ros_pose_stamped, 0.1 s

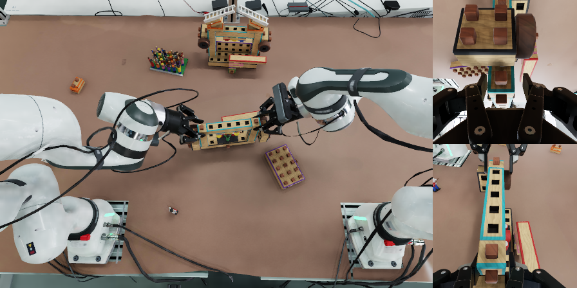R 328 -76 179, -5 71 -70, 99 11 4, 38. L 303 121 188, 10 -71 -69, 99 14 0, 51. Camera -49 58 1044, 33 1 -95, 1 -100 -1
right_pose: {position: {x: 0.3281, y: -0.0764, z: 0.1788}, orientation: {x: -0.608, y: -0.693, z: -0.272, w: 0.275}}
right_gripper: {position: 0.0382}
left_pose: {position: {x: 0.3029, y: 0.1207, z: 0.1881}, orientation: {x: 0.605, y: 0.694, z: -0.256, w: 0.295}}
left_gripper: {position: 0.0510}

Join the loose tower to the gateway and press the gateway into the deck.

right_gripper: {position: 0.0380}
left_pose: {position: {x: 0.3020, y: 0.1209, z: 0.1892}, orientation: {x: 0.605, y: 0.693, z: -0.257, w: 0.295}}
